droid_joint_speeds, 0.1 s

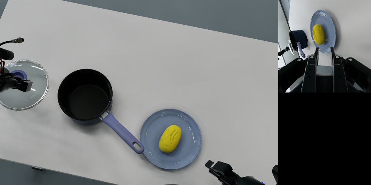R joints 64 -51 -36 114 -22 -17 19, 271 -132 113, 43 65 -63, -35 -52 -78, 28. L joints -85 51 52 -61 59 -17 -21, 414 479 125, 37 -5 -93, -14 -99 0, 60. Camera 78 39 1182, 33 7 -94, 20 -98 0

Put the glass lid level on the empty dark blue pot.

[0.00, 0.00, 0.00, 0.00, 0.00, 0.00, 0.00, 0.68, -0.34, 0.16, 0.04, -0.23, 0.08, -0.17, 0.07, 0.78]
